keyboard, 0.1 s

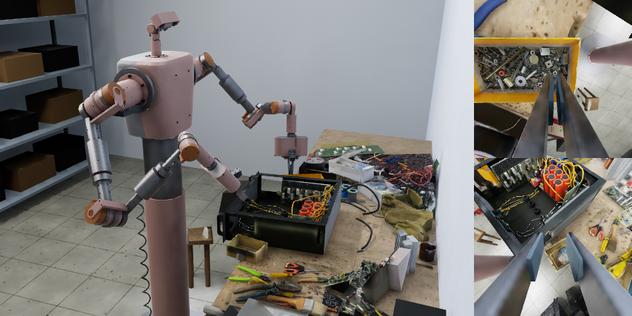R 13 668 1468, 57 77 29, 46 0 -89, 27. L 240 794 1997, 1 99 -14, -100 0 -2, 3. Camera 879, 0 34 94, 100 0 0

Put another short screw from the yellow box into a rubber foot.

R> x1 L> a1 r20 s9 k3 x2
